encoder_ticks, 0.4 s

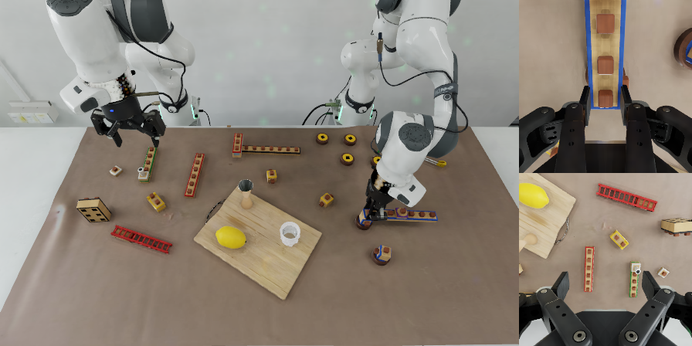R joints 3 -1 4 -95 -1 93 9, 549 -337 340, 0 -1 -100, -2 -100 1, 87. L joints 0 15 -15 -113 5 128 -102, 596 298 76, 0 0 -100, 100 -5 0, 31. Camera 1043 -50 897, -59 1 -81, 1 100 1
2081,2032,2093,972,2042,3111,2151,87,2044,2222,1880,766,2110,3508,888,31

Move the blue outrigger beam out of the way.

2081,2032,2093,972,2042,3111,2151,87,2070,2156,1872,743,2087,3471,1161,0
